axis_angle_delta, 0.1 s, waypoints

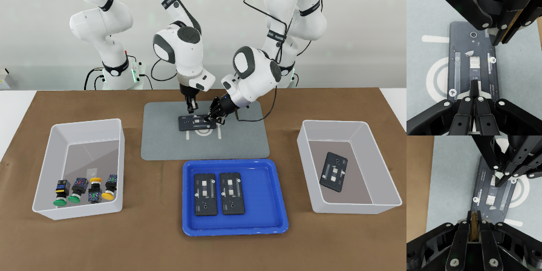R 335 -47 54, -2 0 -100, 97 25 -2, 11. L 362 22 25, -6 -62 -78, -99 -4 11, 0. Camera 1037 -33 853, -58 3 -81, 3 100 2

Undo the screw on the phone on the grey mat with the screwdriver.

right position: -0.1 -0.3 -0.3; rotation: 0.00 0.04 1.00 11.9; gripper: 0.0
left position: -0.2 0.2 -0.4; rotation: 0.70 0.65 -0.30 0.7; gripper: 0.0
